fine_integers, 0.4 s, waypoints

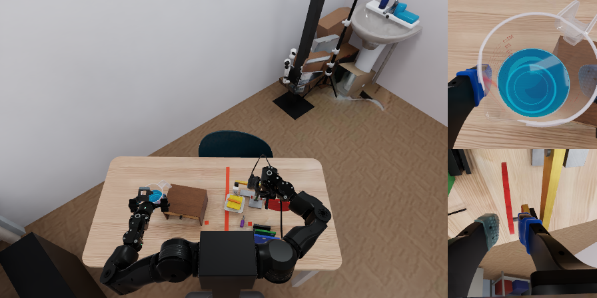R 317 -182 231, 10 -22 -97, 97 -19 14, 21. L 318 319 197, 81 3 -59, 3 -100 -1, 87. Camera -180 -2 1279, 57 1 -82, 1 -100 -1
31667,-18160,23083,22550,18342,-871,2097,31761,31905,19741,-27797,-325,-14196,8712

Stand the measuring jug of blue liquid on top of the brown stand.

31677,-18152,23062,22547,18353,-880,2158,31864,25488,19936,-27918,-254,-14394,7188
